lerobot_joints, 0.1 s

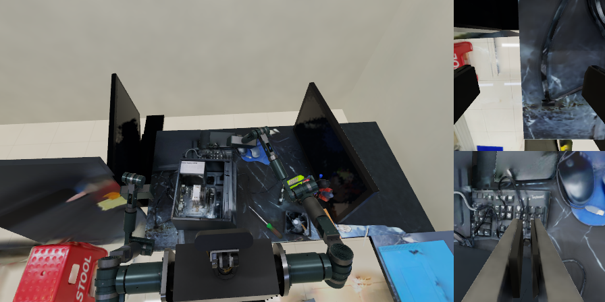R joints -28 92 65 -49 28 80 25, 716 -97 207, 40 27 -88, 2 -96 -28, 5. L joints -110 -87 102 -116 -9 133 -17, 433 425 136, 3 -1 -100, 1 -100 1, 80. Camera -122 2 1393, 56 -3 -83, -6 -100 0
{"right_j1.pos": -28.1, "right_j2.pos": 92.4, "right_j3.pos": 65.0, "right_j4.pos": -49.3, "right_j5.pos": 28.0, "right_j6.pos": 79.9, "right_j7.pos": 24.5, "right_grip.pos": 6, "left_j1.pos": -110.2, "left_j2.pos": -87.3, "left_j3.pos": 101.9, "left_j4.pos": -115.8, "left_j5.pos": -9.1, "left_j6.pos": 132.5, "left_j7.pos": -16.9, "left_grip.pos": 100}

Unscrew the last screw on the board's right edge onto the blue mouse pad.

{"right_j1.pos": -31.8, "right_j2.pos": 89.3, "right_j3.pos": 72.8, "right_j4.pos": -44.3, "right_j5.pos": 22.4, "right_j6.pos": 73.8, "right_j7.pos": 13.6, "right_grip.pos": 0, "left_j1.pos": -110.2, "left_j2.pos": -87.3, "left_j3.pos": 101.9, "left_j4.pos": -115.8, "left_j5.pos": -9.1, "left_j6.pos": 132.5, "left_j7.pos": -16.9, "left_grip.pos": 100}
